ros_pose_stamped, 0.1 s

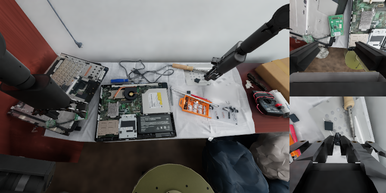R 623 -182 47, 20 8 -98, 85 -51 13, 15. L 404 423 131, -1 1 -100, 1 -100 -1, 78. Camera 240 184 555, 48 -5 -88, -6 -100 2
right_pose: {position: {x: 0.6233, y: -0.1818, z: 0.0471}, orientation: {x: 0.862, y: 0.495, z: 0.105, w: 0.015}}
right_gripper: {position: 0.0147}
left_pose: {position: {x: 0.4040, y: 0.4228, z: 0.1310}, orientation: {x: -1.000, y: -0.004, z: 0.007, w: 0.004}}
left_gripper: {position: 0.0776}

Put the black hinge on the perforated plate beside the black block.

right_pose: {position: {x: 0.6221, y: -0.1814, z: 0.0419}, orientation: {x: 0.864, y: 0.493, z: 0.105, w: 0.016}}
right_gripper: {position: 0.0000}
left_pose: {position: {x: 0.4040, y: 0.4228, z: 0.1310}, orientation: {x: -1.000, y: -0.003, z: 0.006, w: 0.003}}
